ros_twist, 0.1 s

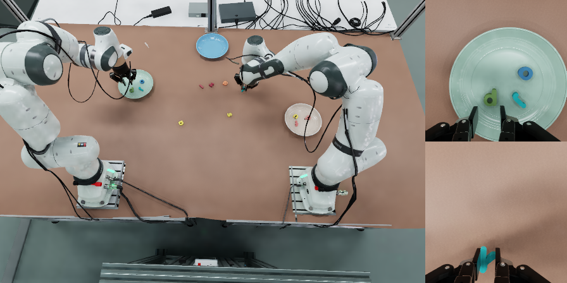R 512 -194 37, 0 0 -100, -37 -93 0, 22. L 503 449 77, -1 0 -100, 22 -98 0, 33. Camera -290 -19 1198, 38 0 -93, 2 -100 1

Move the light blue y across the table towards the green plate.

right_twist: {linear: {x: -0.053, y: 0.245, z: 0.038}, angular: {x: 0.01, y: 0.01, z: 0.43}}
right_gripper: {position: 0.000}
left_twist: {linear: {x: 0.000, y: 0.000, z: 0.000}, angular: {x: 0.00, y: 0.00, z: 0.00}}
left_gripper: {position: 0.033}
